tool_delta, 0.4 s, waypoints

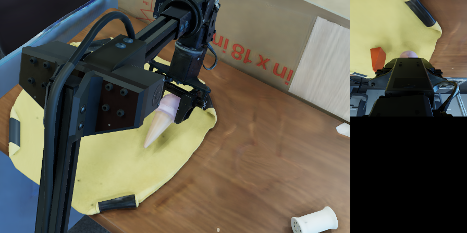R -10 504 382, -28 86 -43, 83 0 -55, 41. Camera 549, 0 81 59, 100 0 0

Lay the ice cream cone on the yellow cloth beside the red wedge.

R506499508500501500459
